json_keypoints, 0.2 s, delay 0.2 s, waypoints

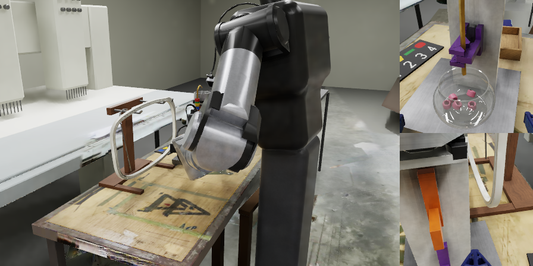R 335 -142 152, 1 95 -30, 100 -1 0, 0. L 254 23 92, 47 -86 -21, -88 -48 0, 96. Camera -344 993 497, 49 -82 -30, -86 -52 0
{"right": {"points": [334.4, -256.2, 188.0, 325.1, -141.8, 151.7, 345.1, -141.9, 151.8]}, "left": {"points": [198.2, 125.9, 117.1, 203.7, -4.8, 92.1, 305.1, 50.6, 91.7]}}

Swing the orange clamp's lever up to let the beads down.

{"right": {"points": [313.2, -233.7, 187.1, 304.0, -119.5, 150.1, 324.0, -119.5, 150.2]}, "left": {"points": [199.0, 125.6, 117.2, 204.3, -5.1, 92.2, 305.9, 50.2, 91.9]}}
